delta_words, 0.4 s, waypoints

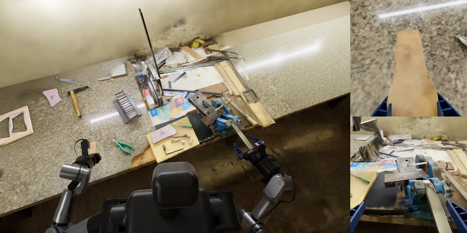R 358 1051 478, -43 26 87, 89 -2 45, 101. L -485 1177 448, -12 76 64, 98 -1 19, 44. Camera 1255, -1 86 52, 100 1 0

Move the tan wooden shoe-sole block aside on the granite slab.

L left 2 up 5 away 2 tipleft 1 close 44
